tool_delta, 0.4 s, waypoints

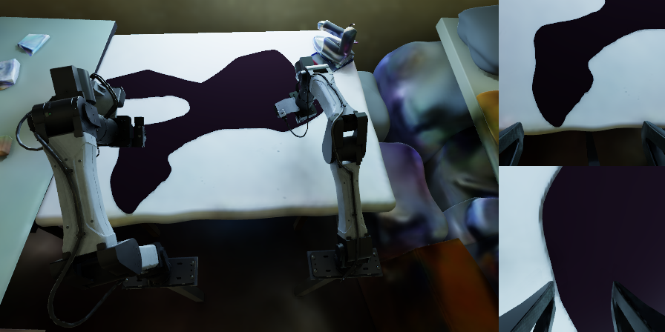R 186 862 688, -8 98 17, -36 -19 91, 48. L -301 587 404, -1 88 48, 100 0 3, 98. Camera 908, 1 88 48, 100 -1 0

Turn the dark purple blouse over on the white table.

R504495508507500490498
